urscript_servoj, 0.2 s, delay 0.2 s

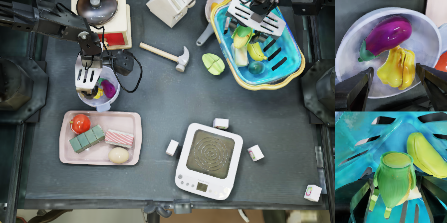R joints -30 -3 37 -3 50 89, 153 -192 66, 8 7 -99, -43 -90 -10, 48. L joints 14 -5 44 -18 58 25, 2 235 46, -29 7 -95, -96 3 29, 58. Camera -273 27 848, 25 -1 -97, 1 -100 1
servoj([-0.5217, -0.0545, 0.6413, -0.0442, 0.8663, 1.5509]) # right
rq_move(54) # right
servoj([0.2401, -0.0793, 0.7699, -0.3079, 1.0130, 0.4447]) # left
rq_move(11) # left

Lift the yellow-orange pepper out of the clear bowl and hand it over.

servoj([-0.5106, -0.0214, 0.6623, -0.0520, 0.8197, 1.5612]) # right
rq_move(1) # right
servoj([0.2206, -0.0559, 0.8005, -0.3126, 0.9773, 0.4545]) # left
rq_move(34) # left
